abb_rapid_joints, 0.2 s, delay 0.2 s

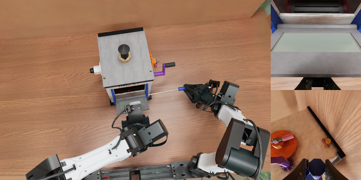R joints -27 94 36 2 -61 58, 341 -258 105, 64 66 -40, -50 -4 -86, 16. L joints -67 92 62 -42 -42 -65, 232 -12 143, 69 5 -72, 8 -100 1, 16. Camera 54 -9 947, 34 -2 -94, -9 -100 -1
T_ROB_R: MoveAbsJ [-27.2,93.9,35.8,2.1,-61.5,58.0], vmax, fine, tool0;
T_ROB_R: g_MoveTo 16.2;
T_ROB_L: MoveAbsJ [-67.0,92.0,61.6,-41.6,-41.7,-65.2], vmax, fine, tool0;
T_ROB_L: g_MoveTo 16.1;

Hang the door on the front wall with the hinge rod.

T_ROB_R: MoveAbsJ [-22.5,90.7,31.3,7.3,-60.5,63.8], vmax, fine, tool0;
T_ROB_R: g_MoveTo 10.7;
T_ROB_L: MoveAbsJ [-67.0,91.9,61.6,-41.6,-41.6,-65.2], vmax, fine, tool0;
T_ROB_L: g_MoveTo 0.0;
